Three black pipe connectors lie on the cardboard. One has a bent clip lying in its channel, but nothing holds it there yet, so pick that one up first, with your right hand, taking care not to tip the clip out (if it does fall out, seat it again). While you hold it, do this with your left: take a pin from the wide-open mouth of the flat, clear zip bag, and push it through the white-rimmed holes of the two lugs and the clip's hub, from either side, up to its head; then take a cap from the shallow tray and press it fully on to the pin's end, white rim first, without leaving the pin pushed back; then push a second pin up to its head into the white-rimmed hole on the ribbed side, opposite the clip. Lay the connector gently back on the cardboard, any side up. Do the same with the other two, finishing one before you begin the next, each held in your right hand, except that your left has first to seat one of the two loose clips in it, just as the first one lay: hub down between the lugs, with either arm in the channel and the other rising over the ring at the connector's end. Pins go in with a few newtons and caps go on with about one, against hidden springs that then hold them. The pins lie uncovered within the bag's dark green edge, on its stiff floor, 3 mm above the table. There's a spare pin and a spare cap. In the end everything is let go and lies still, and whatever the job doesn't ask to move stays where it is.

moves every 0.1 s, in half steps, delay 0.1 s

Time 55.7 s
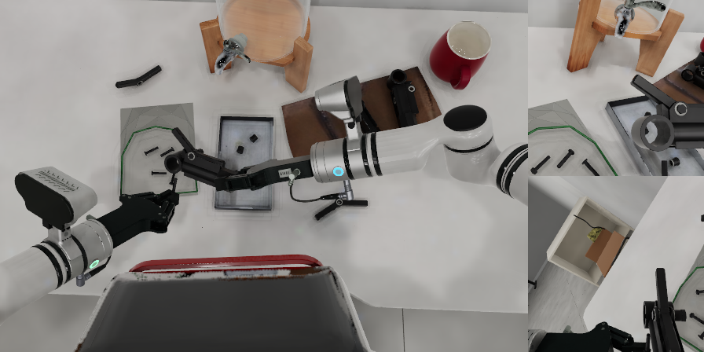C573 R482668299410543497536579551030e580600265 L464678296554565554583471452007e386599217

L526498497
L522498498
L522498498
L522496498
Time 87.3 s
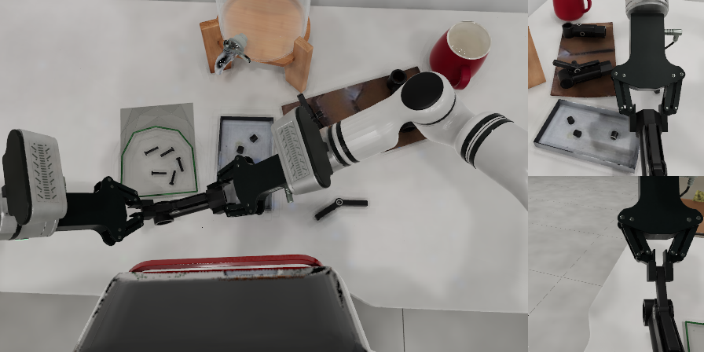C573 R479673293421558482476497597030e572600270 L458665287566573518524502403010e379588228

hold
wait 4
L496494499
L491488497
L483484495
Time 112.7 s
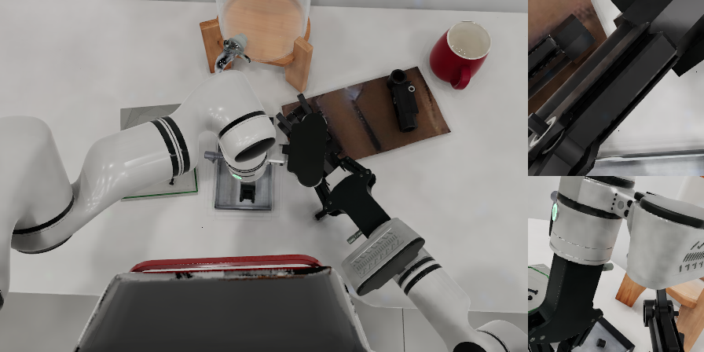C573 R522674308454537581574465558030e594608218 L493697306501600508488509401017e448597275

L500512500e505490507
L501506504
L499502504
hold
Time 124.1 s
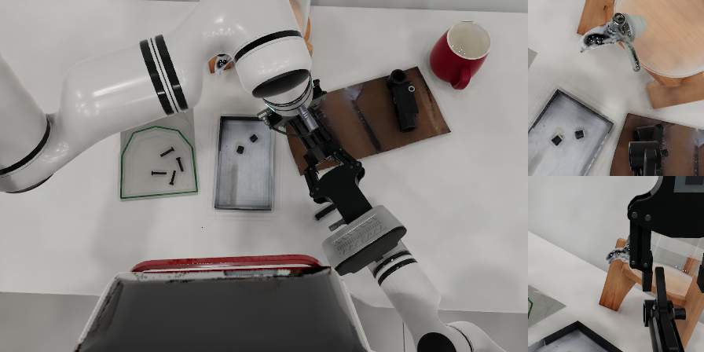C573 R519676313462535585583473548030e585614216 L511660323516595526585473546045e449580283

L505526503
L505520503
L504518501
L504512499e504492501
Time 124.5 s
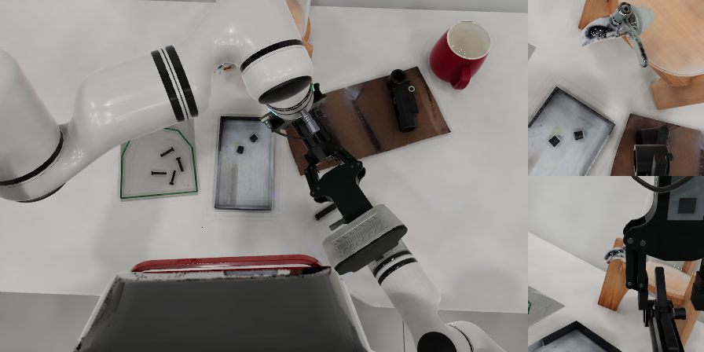C573 R519676314462535586584474548030e585614216 L512665324516595526584473547045e451583282

L504512499e505490503
L503510504
L501512506
L504510499
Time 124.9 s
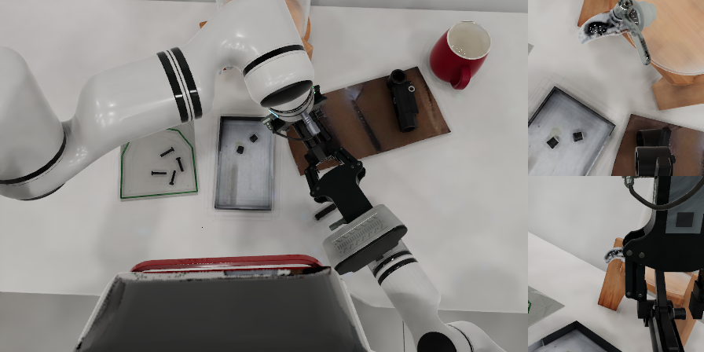C573 R519676314462535586584474548030e585614216 L512668324516595526584473547045e451582282

L504506497498500500480
L504502497498500500480
L504500497500500500487
L503502495
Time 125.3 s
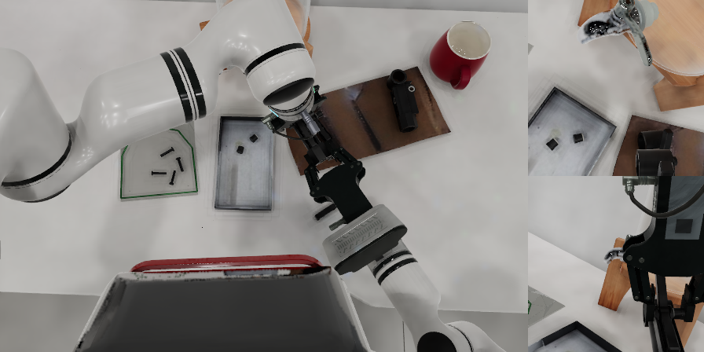C573 R519676314462535586584474548030e585614216 L512669325515595526584474548030e452582282

L503502495
L503502495
L503502495498500498506
L503502495
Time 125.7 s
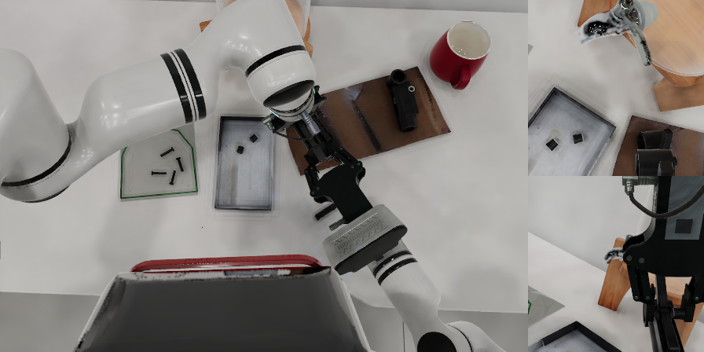C573 R519676314462535586584474548030e585614216 L512669325515595526584474547030e452582282

L503500495
L503500495
L503500495
L503500495
L503500495
L503500495
L501500496
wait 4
Le504528487
Le511552474
R500504498 L501506496e514546475
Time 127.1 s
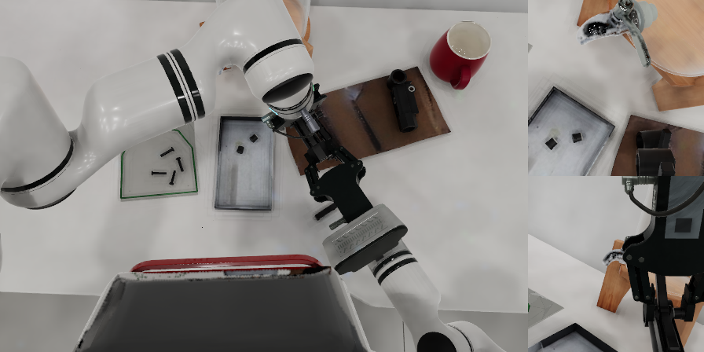C573 R519675314462535586584473547030e585614216 L512668325516595526584473548030e452585281

R500504498 L501508496
L501506496
L502504498
hold
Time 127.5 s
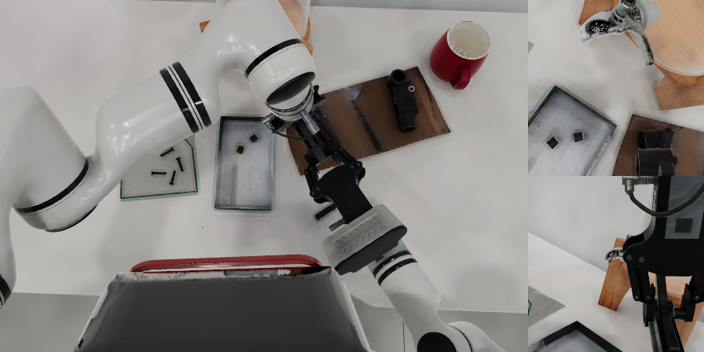C573 R519676314462535586584474548030e585614216 L512669325516595525584474548030e453590278

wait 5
L502500498500502500514
L502500498500502500512
L498500502502500502508
L490498512
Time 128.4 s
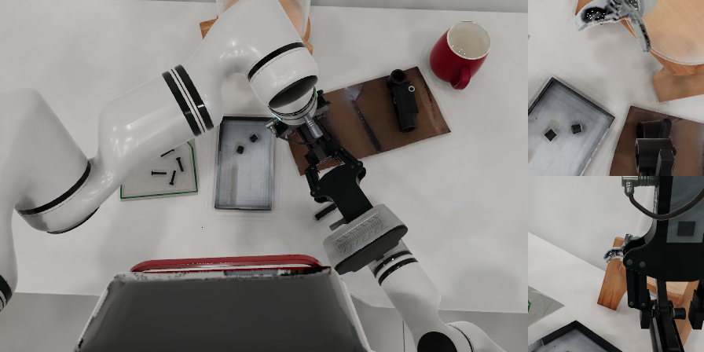C573 R520676314462536586584474548030e585614216 L514669323517596524584473547041e454590278

L490498510
L490498510
L490500512
L488500512
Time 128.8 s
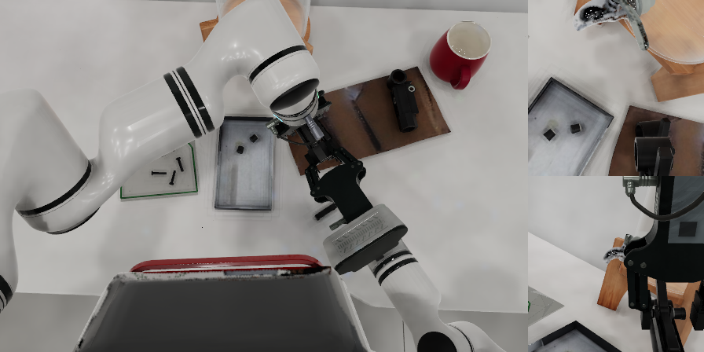C573 R520676314462535586584474548030e585614216 L514669323517595525584473547041e454590278

L487484508
L485470505
L483466505
L481468506
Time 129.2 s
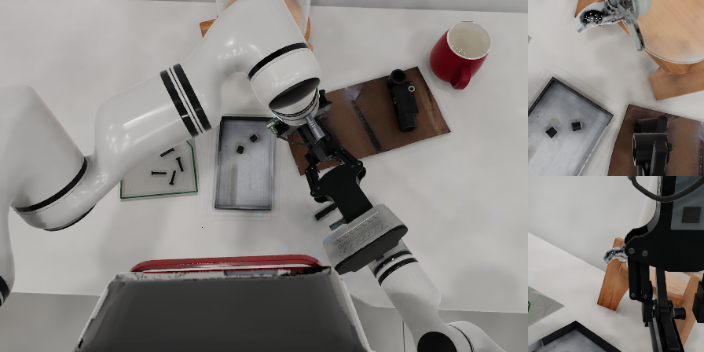C573 R520676314462535586584474548030e585614216 L514665322517595525584473546041e453589278

R498500498486514535490 L483482509e484476515
R500500498470528570490 L486494513e486476515
R502502500465532577490 L463500523509502503472
R506504501465532577490 L440508529513508506472
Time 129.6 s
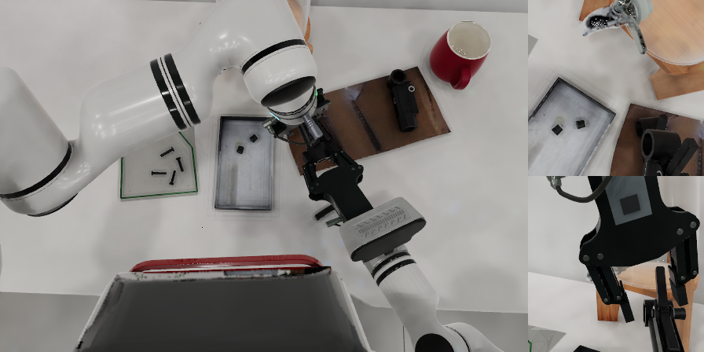C573 R519675314462535586592511537030e585614217 L513663321517595525585473546037e450587280

R504502499471528564490 L419518535516508509482
R504504501477522551490 L417518535518508509500
R502502500477522551490 L415518534518508509500
R502502500487512529490 L440510525511504506500e451498501
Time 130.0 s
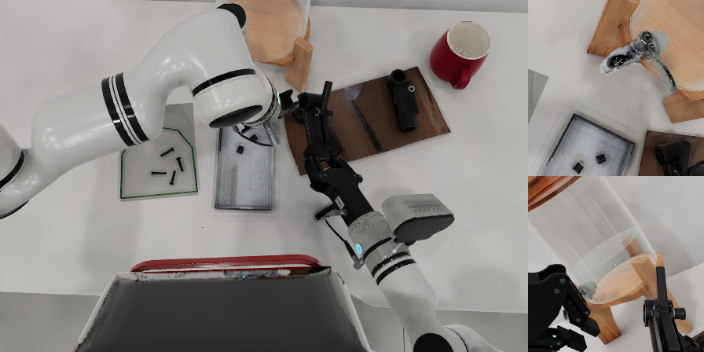C573 R519675314462535586583555514030e586614219 L502666324516594532589473537014e440590280

R495496497492500512490 L440510525511504506500e451498499
R489492494491492506490 L432510529516508507500
R489490496491490504490 L412518532518508509500
R498494498494494503490e511492494 L440510525511504506500
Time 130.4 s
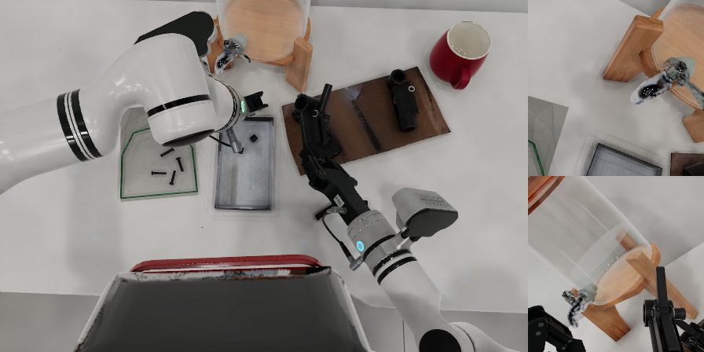C573 R517674313458537583574567507030e588612220 L489669327515591539592473528014e428592279

R491488496489490506490e518486497 L436512520512504508500
R482482489483486507490 L430514519518510509500
R480478491483484509490 L418520517518508509500
R474478490482482511490 L425518501518510509500
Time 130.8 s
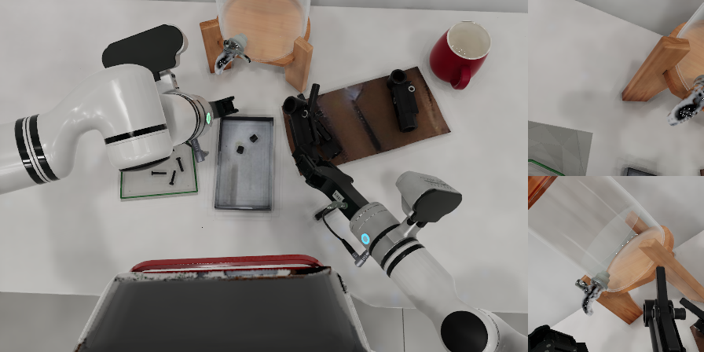C573 R513671311449542575570571507030e592609221 L479672329514588546595475519014e417594275

R472474491479480510490 L428520483520514511500
R479476494485484509490 L442518484516510509500
R481482493485486509490 L452516472514506510500
R476484488483482509490 L460514456518510509500
